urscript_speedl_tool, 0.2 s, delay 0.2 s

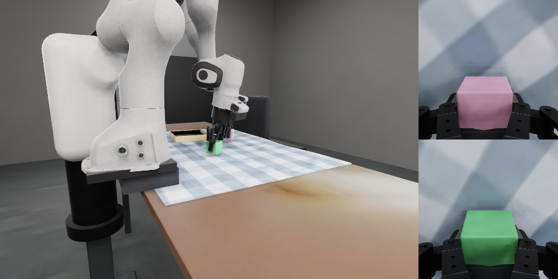R 22 211 872, -19 97 12, -53 -1 -85, 41. L 98 210 1127, 1 100 1, -22 1 -98, 42. Camera 247, 0 21 98, 100 0 0

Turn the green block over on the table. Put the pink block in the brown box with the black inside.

speedl(in_tool([-0.163, -0.122, -0.015, -0.17, -0.01, -0.72]), a=5) # right
rq_move(250) # right
speedl(in_tool([-0.238, -0.093, -0.013, -0.01, 0.01, -0.69]), a=5) # left
rq_move(250) # left
